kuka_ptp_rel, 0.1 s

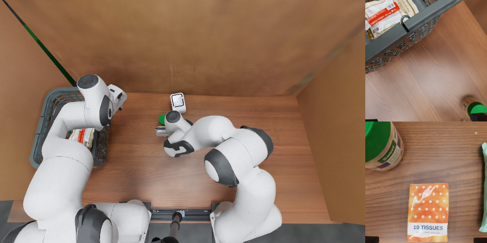R joints 17 27 16 -132 -18 157 92, 428 49 77, 0 0 -100, 1 -100 0, 78. L joints -2 -19 11 -140 4 122 -9, 430 325 345, 0 0 -100, 87 -49 0, 77. Camera 63 11 1179, 38 -1 -92, 2 -100 2

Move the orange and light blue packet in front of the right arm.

R: PTP_REL {A1 0.31, A2 1.49, A3 -0.68, A4 0.98, A5 -0.52, A6 0.47, A7 0.13}
L: GRIP(78.0)
